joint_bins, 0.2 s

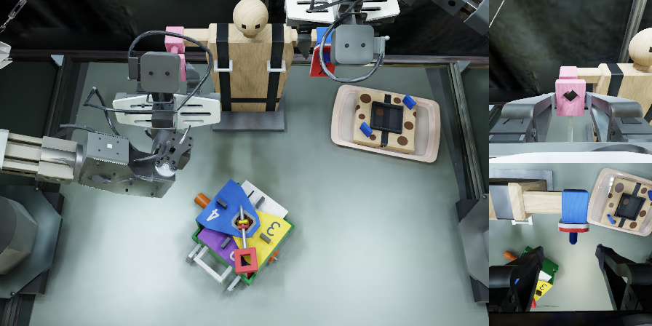R joints -36 19 -30 2 102 -127, 256 -100 256, -4 -1 -100, 5 -100 1, 61. L joints 4 4 27 78 80 -119, 233 144 237, 97 2 -25, 2 -100 -1, 36. Camera -176 27 808, 40 0 -92, 2 -100 0

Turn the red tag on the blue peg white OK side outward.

127 128 130 128 127 128 246 128 128 128 128 128 128 0
